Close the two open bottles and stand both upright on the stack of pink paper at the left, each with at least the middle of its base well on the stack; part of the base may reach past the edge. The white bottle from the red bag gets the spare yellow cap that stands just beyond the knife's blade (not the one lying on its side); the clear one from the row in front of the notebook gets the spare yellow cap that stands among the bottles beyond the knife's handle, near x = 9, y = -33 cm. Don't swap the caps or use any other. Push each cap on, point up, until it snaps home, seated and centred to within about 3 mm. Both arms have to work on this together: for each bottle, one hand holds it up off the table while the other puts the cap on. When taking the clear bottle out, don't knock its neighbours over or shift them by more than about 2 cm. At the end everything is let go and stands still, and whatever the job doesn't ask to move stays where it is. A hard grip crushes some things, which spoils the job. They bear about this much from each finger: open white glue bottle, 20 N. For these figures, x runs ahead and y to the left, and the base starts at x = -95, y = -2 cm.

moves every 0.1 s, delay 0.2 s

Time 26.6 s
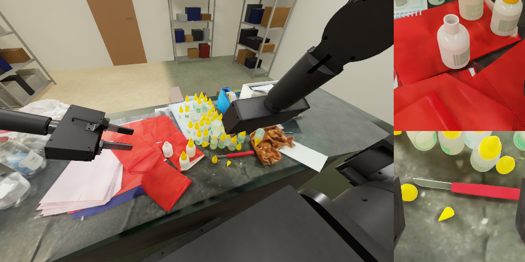C545 R527575323491592539597499525043e583483251 L448581324581554524528502404058e387510244 E475545

R476531501496501499500e471496526 L518514508
R486526507e480496527 L513511505
R493519509 L509508504
R497510506 L505504502
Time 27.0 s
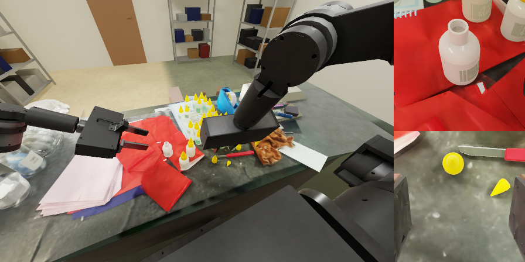C545 R517586319493594532598500522042e571483255 L456587328580556521526500403058e392514250 E475545

R500502501
hold
hold
hold
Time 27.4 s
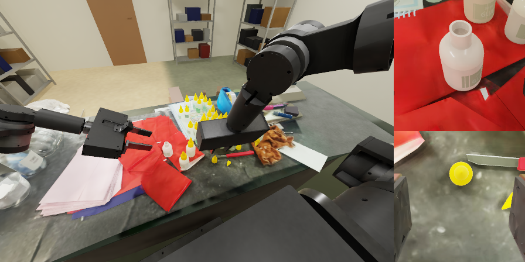C545 R516588321493594533598500522042e567483259 L457588328580555522526500403058e394516252 E475545

R500511502503501501500 L506508501
R500522503506503501500 L513516501
R499529505505503501500 L518522502
R499533507503501501500 L519525504
R499528506e483501521 L516522503
R499522505e487501522 L512517502
